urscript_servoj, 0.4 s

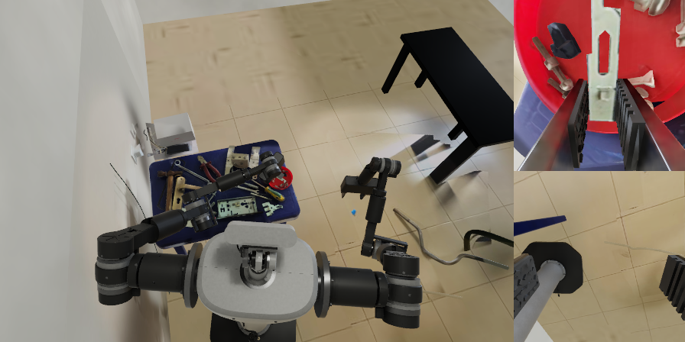R joints -69 76 100 -107 15 130 -5, 482 -416 81, -1 3 -100, 1 -100 -3, 80. L joints -128 -112 152 -58 -16 79 61, 592 -56 35, 24 -19 -95, -79 54 -31, 17. Camera -171 3 1401, 49 2 -87, 7 -100 2
servoj([-1.1982, 1.3188, 1.7393, -1.8619, 0.2539, 2.2760, -0.0928]) # right
rq_move(0) # right
servoj([-2.2418, -1.9621, 2.6471, -1.0042, -0.2821, 1.3720, 1.0637]) # left
rq_move(199) # left

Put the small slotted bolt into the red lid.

servoj([-1.1933, 1.3160, 1.7407, -1.8555, 0.2541, 2.2750, -0.0957]) # right
servoj([-2.2381, -1.9612, 2.6486, -1.0037, -0.2796, 1.3695, 1.0627]) # left
rq_move(166) # left
